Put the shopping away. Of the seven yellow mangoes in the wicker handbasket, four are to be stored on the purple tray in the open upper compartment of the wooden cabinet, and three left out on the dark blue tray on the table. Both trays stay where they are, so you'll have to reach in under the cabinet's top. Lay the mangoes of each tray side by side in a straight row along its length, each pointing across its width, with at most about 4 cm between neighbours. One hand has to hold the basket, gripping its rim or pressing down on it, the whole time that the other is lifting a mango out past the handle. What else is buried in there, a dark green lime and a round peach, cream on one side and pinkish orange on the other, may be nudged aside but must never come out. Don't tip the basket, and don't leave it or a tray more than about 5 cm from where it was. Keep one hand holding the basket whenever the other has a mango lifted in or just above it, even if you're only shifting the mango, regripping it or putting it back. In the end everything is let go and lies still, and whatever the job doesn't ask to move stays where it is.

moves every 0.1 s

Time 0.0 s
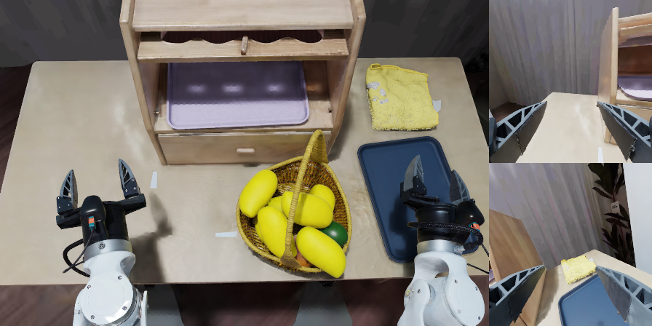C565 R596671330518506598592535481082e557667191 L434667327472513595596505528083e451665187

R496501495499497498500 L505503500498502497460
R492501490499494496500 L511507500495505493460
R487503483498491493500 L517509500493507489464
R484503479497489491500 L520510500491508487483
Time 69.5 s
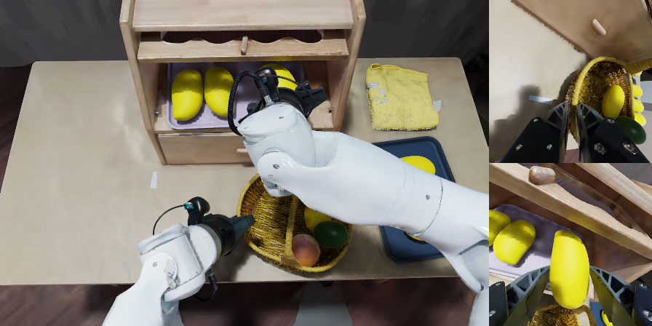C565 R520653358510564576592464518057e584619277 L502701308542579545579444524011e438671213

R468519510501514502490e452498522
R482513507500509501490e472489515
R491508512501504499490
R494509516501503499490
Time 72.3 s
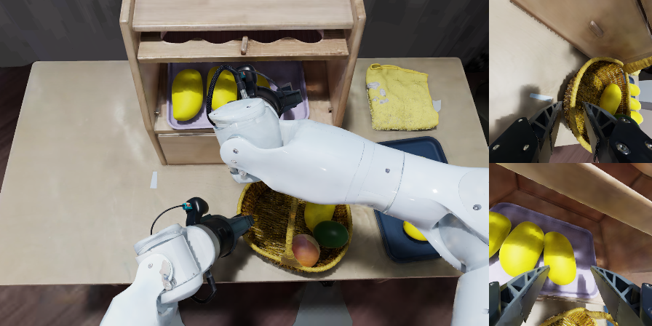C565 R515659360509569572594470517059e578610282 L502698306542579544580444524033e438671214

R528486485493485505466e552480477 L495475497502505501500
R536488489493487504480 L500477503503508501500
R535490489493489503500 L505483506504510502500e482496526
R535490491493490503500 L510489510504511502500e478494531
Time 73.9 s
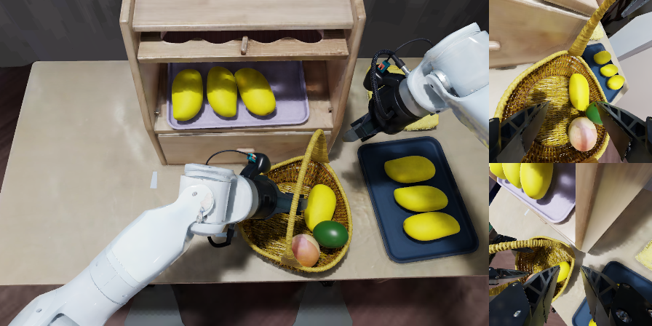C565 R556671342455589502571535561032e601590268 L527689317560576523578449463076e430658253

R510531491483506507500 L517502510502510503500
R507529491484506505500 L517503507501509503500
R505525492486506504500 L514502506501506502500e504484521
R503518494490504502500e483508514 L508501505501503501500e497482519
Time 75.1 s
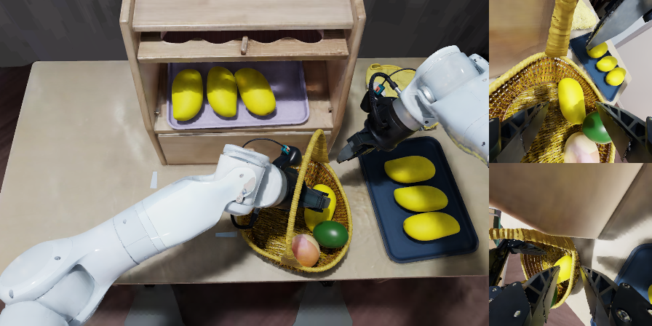C565 R557687338446583484573556541032e588599278 L539694320560579515574453452076e433646269

R501504499 L500502503
R500503498
R499502498
R499501498
R500501498
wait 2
R497509498499500501500 L506509499500499499500
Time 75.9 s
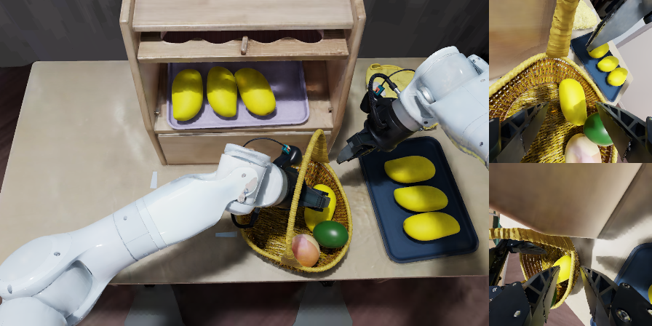C565 R557689338446582483573556540032e588599279 L539695321560579516574453452076e433645270

R493517497 L511518498500497497500
R491520497499500501500 L513523495499498498500
R491517498 L511520496499499499500
R493514498 L509515498
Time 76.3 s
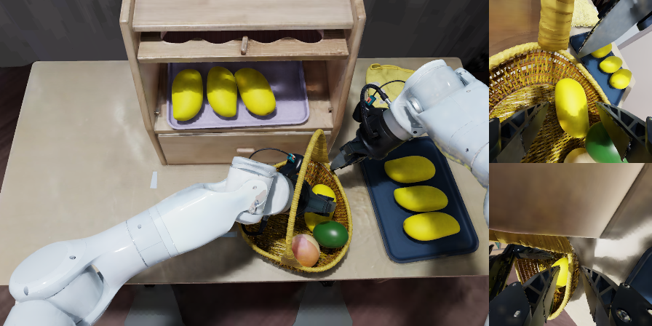C565 R554696336445582482572557539032e586604280 L544702320562577517574451454076e437647269

R495507499 L504509498
R496506500e493502504 L504507498
R495507500e491502504 L506507499500499500500
R498508499 L506509498e503498502
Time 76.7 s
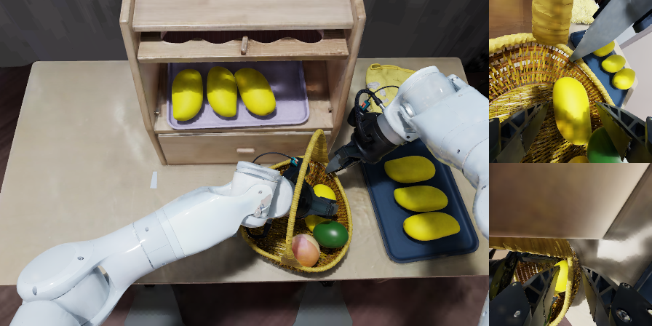C565 R552699336445581482572557539032e584605280 L546705320562577517574451454076e438648269

R498505500500500500500 L504508499e502497503
R498504500 L502505500
R498505499 L503503499
R497505500 L503504499
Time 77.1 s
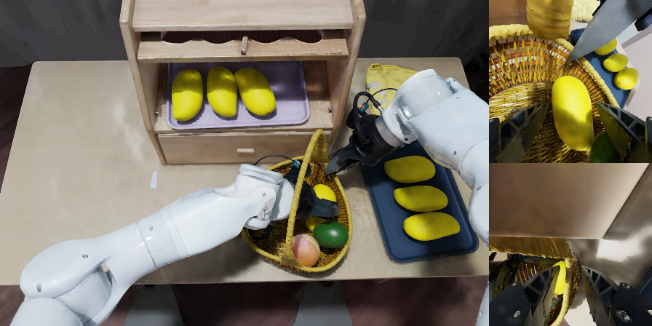C565 R552700336445581482572557539032e584606281 L547707319561577518574451455076e439647270

R496503499500500500468 L503503499500500499467
R495501499500500500468 L501502499500500500467
R496499500500500501482e496496502 L500501499500500500479
R498498501500500501488e496497502 L500500499500500500484
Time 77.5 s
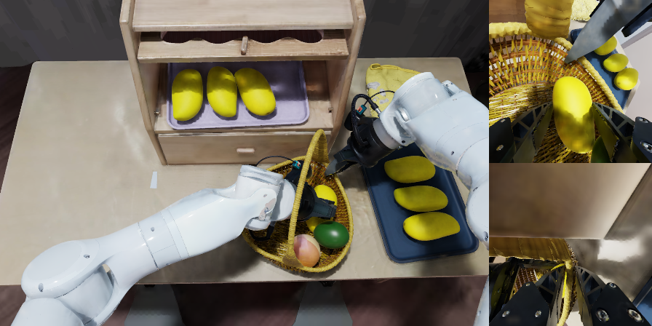C565 R551701335444581482572558539013e583606281 L547708319562577518574451455059e440648269

R499499500500499500488 L500501499500500500485
R499498500500499500488 L500501499500500500485
R499498501
R498499501
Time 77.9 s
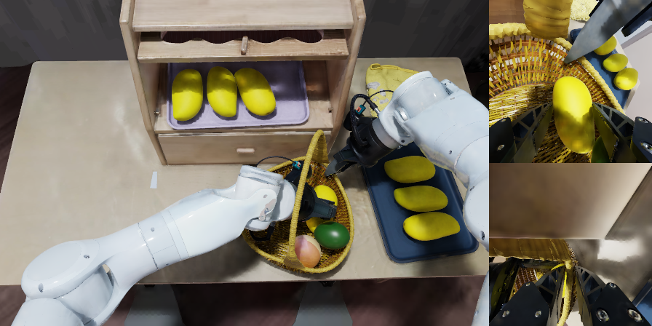C565 R551701335445581482572557540013e582606281 L548708319562576518574451455059e439648269

R499499501
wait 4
L494496503
R500500500 L488492507501500501490
L479489512505500502490
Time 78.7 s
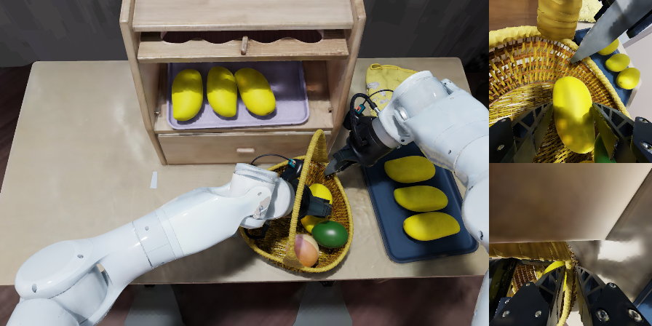C565 R551701335444581482571558539013e582606281 L544707321561577519575452454059e436647269

L475485514509499502490
L473481515512498502490
L475478514513497502490
L480472512511496501490
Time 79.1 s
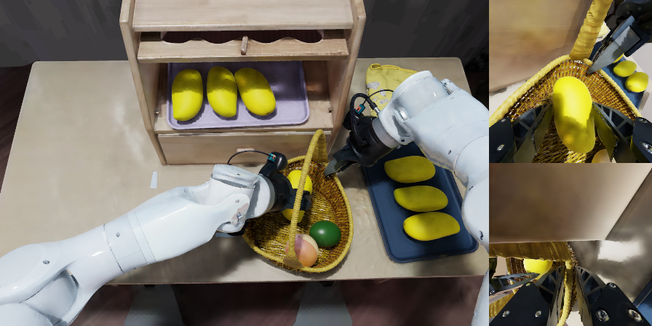C565 R551701335444581482571558539013e582605281 L532701327556576533579463450059e427645268

L484468511508496499490
Re495497503 L486467510507496499490
Re495496503 L485466512507496499490e488499494
L488464512506496498490e490499495
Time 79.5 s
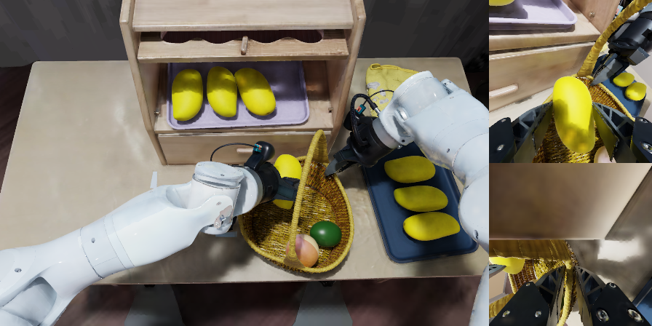C565 R551701335445581482572558540013e581605282 L525689331554572543582468452059e421643266

L487465513505495498490
L492476508504497499490
L493475511505496499490
L490471516506494500490
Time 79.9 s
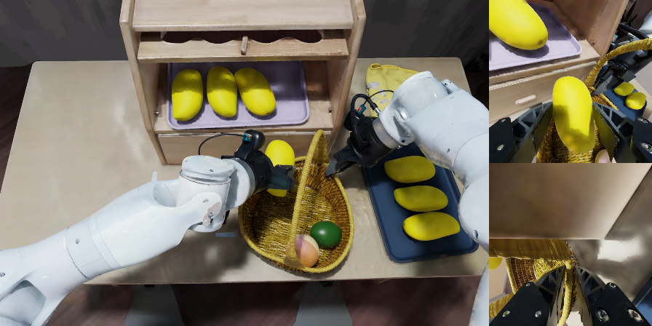C565 R551701335445581482572558539013e581605282 L520679335551569551584470455059e418642265

L488467519507493500490
L492468521507492501490
L496469524506491502490
L501472521505493502490
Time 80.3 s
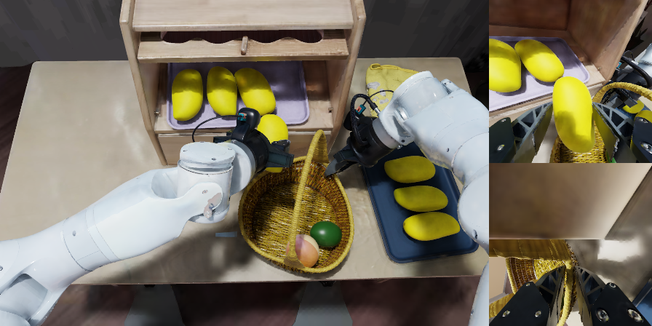C565 R551701335445581482572558539013e581605282 L517668343542566562590477463059e421640268

Re495497502 L504474523505492503490e523500512
Re494497503 L508474526506490504490e531500515
R502500499 L507481517504494502490
L509484517503494502490
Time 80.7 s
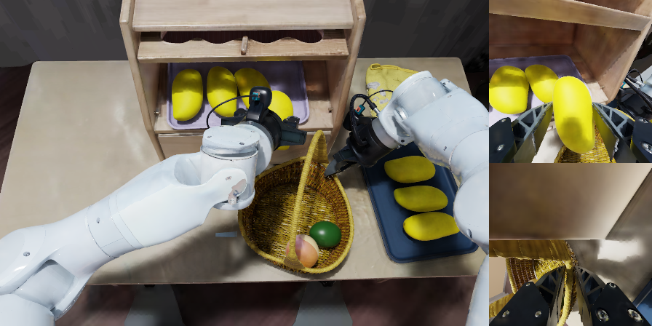C565 R551701335445581481571558540013e580604283 L519660351532564570595483472059e430639273

L514482522503491503490
L521481525504490503490
L519487527504490503490
L512493517502494502490
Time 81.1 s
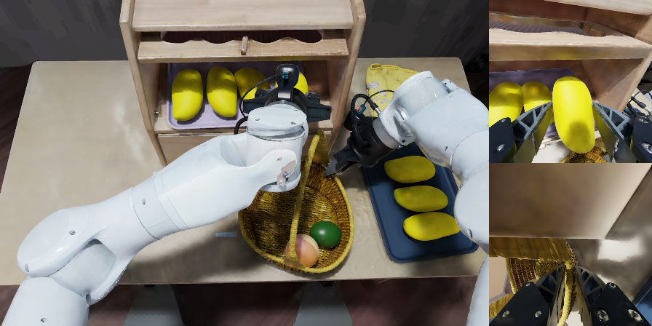C565 R551701335445581482572558539013e580604282 L526655360520561576598488484059e444636279

L505500516501497501490
L502505519
L503505515501498500490
L501505511
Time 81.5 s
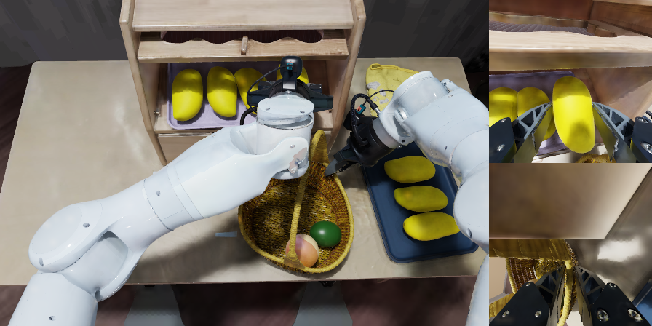C565 R551701335445581482572558539013e580603283 L527658366517561577599489486059e448634280

L502506509
L500505509
Re495499502 L501503506
Re494499502 L502502505
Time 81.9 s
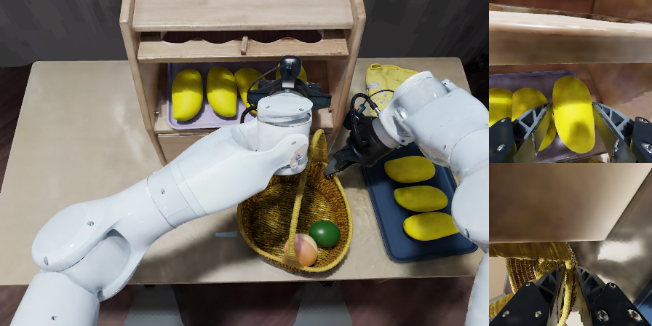C565 R551701335444581482571558539013e579603283 L527661369517561577599490487059e449634280

L502503505
L501503506
L501502505
L501501503500500499514
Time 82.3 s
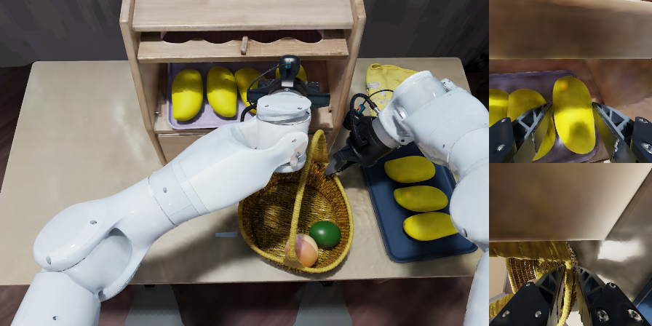C565 R551701335445581482572558540013e579603283 L527662370517561578599489487060e449634280

L501500501500500500509
L501499500500500500505
L501498500
L502498500
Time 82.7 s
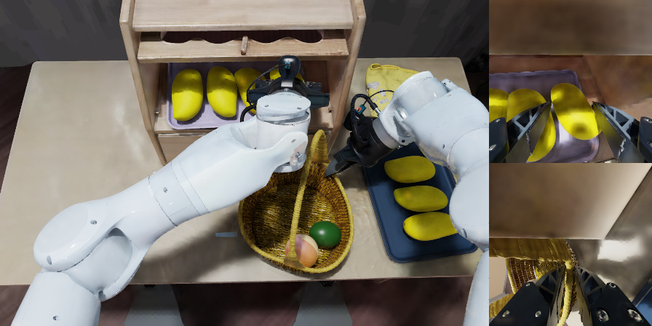C565 R551701335445581482572558539013e579603283 L527663370517561578599489487067e449634280

L502498500
L502498500
hold
hold
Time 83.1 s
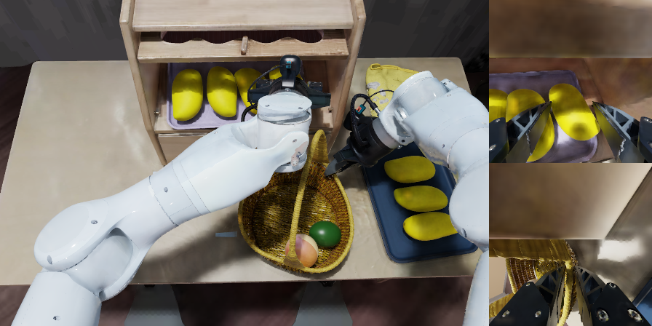C565 R551701335445581482572558539013e578603283 L527662370517561578599489487067e450634280

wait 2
L502499493497499501500
L504498485494498501500
L507497480490497502500
L507499479486495503500
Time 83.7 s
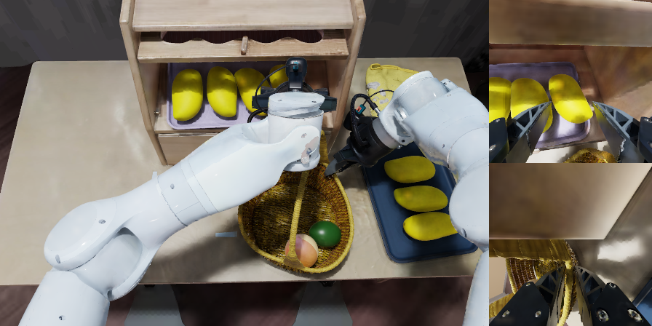C565 R551701335445581482572558539013e578603283 L529662364512570570599491492067e454633280

L506500483486494504500
L503503488488495504500
L500508497493497502500
L499510504497498500500
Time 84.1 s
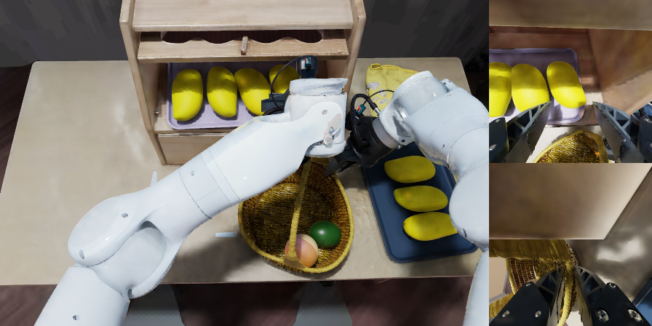C565 R551701335445581482572558539013e578603283 L530664360506580560600494499067e461630281

L499510506
L500506504e498494503
L498504502e495493504
L495502503
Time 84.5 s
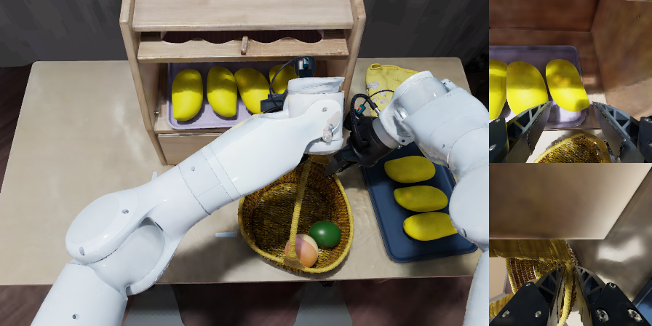C565 R551701335445581482572558539013e578603283 L530666361505580560600494500067e461629282

L494502502
L493501501
L493501500
L494501499
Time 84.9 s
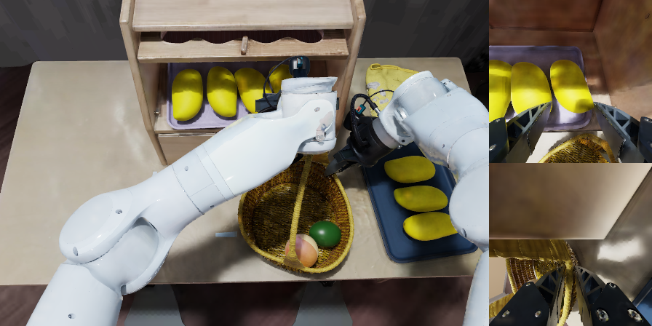C565 R551701335445581482572558539013e578603283 L527667362505580560600493500067e459629282

L496500499e494495503
Le496494503
hold
hold
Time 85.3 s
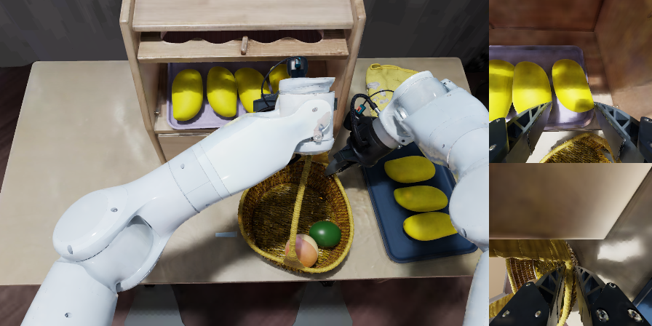C565 R551701335445581482572558539013e578603283 L527667361505580560600494500067e457628283

hold
R500500500500500500522 L498500500
R500499500500500500522 L497500500
R501500500500500500516 L496500500
L496501499
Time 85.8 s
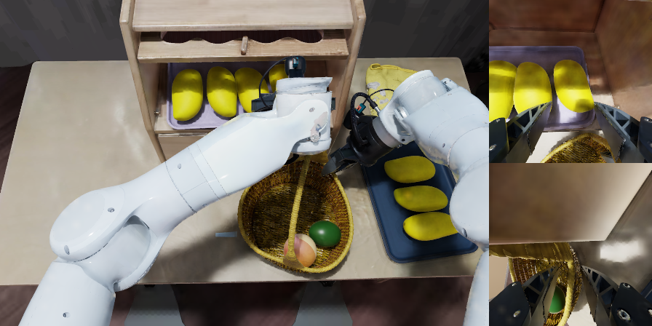C565 R551700336444581482571558539033e579602283 L526666361505580560600494500067e456628283

R503499500 L498497497e493493503
R505496500 L500493494e494490504
R509487502 L502482490
R513479505 L504477483
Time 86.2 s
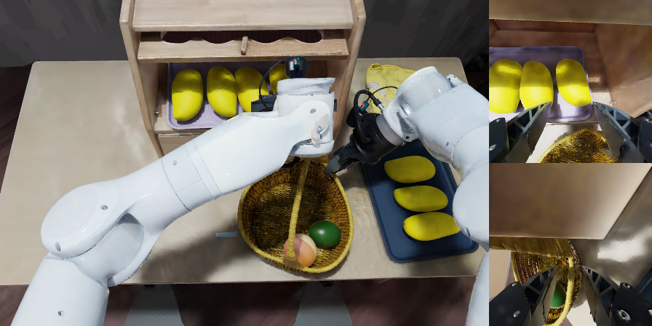C565 R552697336444581481571558540033e579601283 L526662358505580559600494500067e454625284

R515474506 L506471480
R516474506 L506470480e493475508
R514478505 L505475484e490467510
R511484504 L501480491
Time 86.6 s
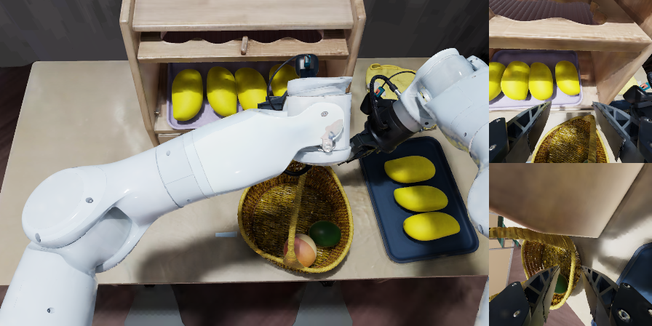C565 R557688337444581481571558540033e580597282 L528652350506580559600493500067e452617287

R507492502 L500491495
R504497501 L500497499e498492502
R502500500 Le498495501
R502500500
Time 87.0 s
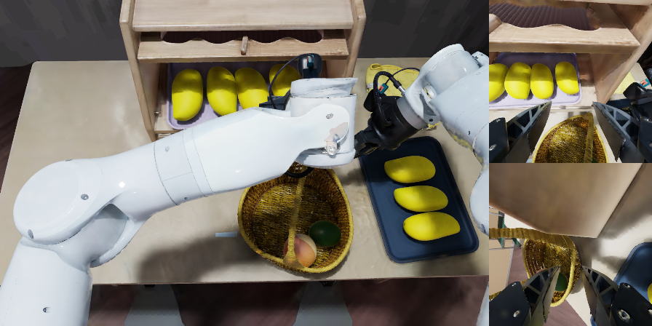C565 R558687338444581482571558540033e581596282 L528651349506580560600493499067e452614287

R502500500
R502500500
R502500500
hold
hold
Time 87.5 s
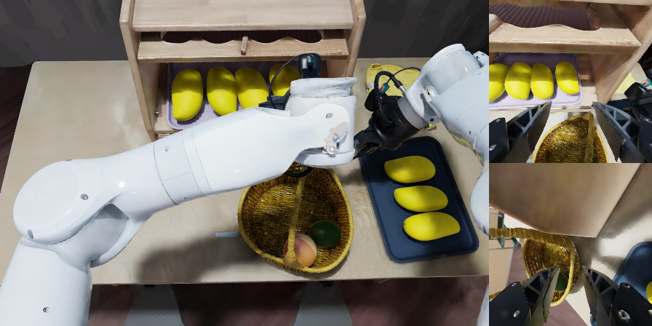C565 R558687338444581482571558539033e581596282 L528651350505580560600493500067e452614287

hold
hold
hold
hold
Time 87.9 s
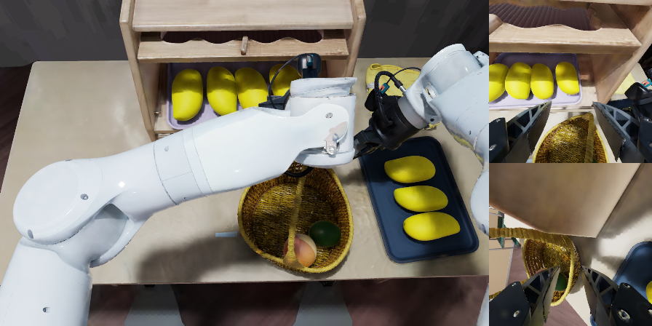C565 R558687338444581482571558539033e581596282 L528651350505580560600494500067e452614287

hold
hold
hold
hold
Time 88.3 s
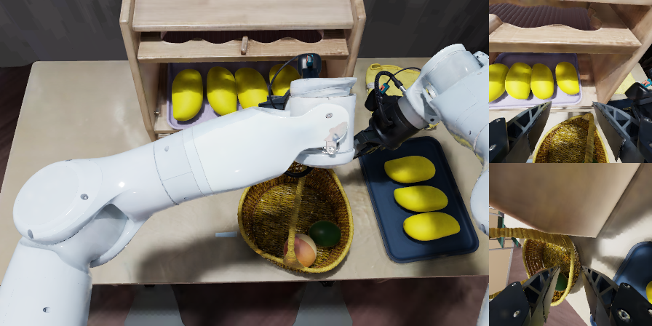C565 R558687338444581482571558539033e581596282 L528651350505580560600494500067e452614287

hold
hold
hold
hold
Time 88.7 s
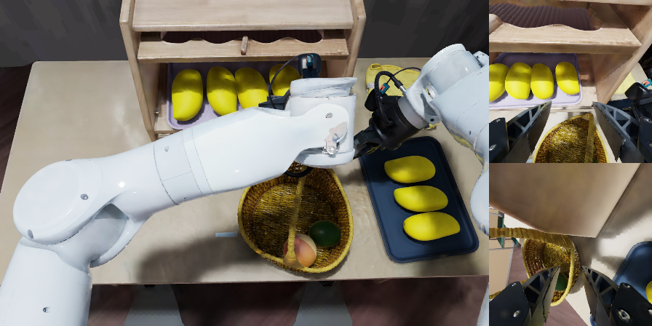C565 R558687338444581482571558539033e581596282 L528651350505580560600494500067e452614287

done
